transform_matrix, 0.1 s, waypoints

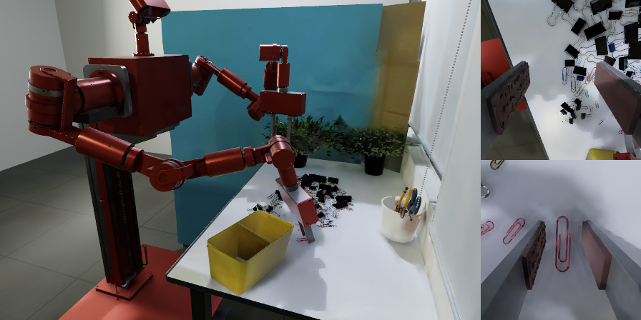R 578 -100 16, 28 20 -94, 55 -83 -1, 31. L 415 220 210, 0 -1 -100, 98 -21 0, 54. Camera 667 -928 544, -32 88 -34, 94 34 0
right matrix: 0.785 0.552 0.282 0.578 0.515 -0.834 0.199 -0.100 0.345 -0.010 -0.939 0.016; gripper: 0.031
left matrix: 0.212 0.977 0.002 0.415 0.977 -0.212 -0.005 0.220 -0.004 0.004 -1.000 0.210; gripper: 0.054

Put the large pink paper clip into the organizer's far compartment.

right matrix: 0.782 0.551 0.290 0.578 0.515 -0.834 0.196 -0.100 0.350 -0.004 -0.937 0.013; gripper: 0.028
left matrix: 0.213 0.977 0.005 0.415 0.977 -0.213 -0.006 0.219 -0.005 0.006 -1.000 0.210
